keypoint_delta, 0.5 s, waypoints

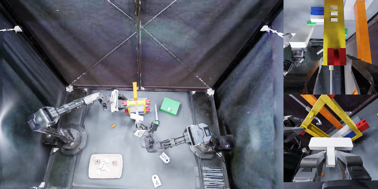R -26 1109 350, -37 30 88, 70 71 5, 18. L -97 1038 460, 77 64 5, -6 0 100, 42. Camera 1236, 0 89 45, 100 0 0

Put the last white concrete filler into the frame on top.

R500492521511509501485485499 L500500500502500459497500541
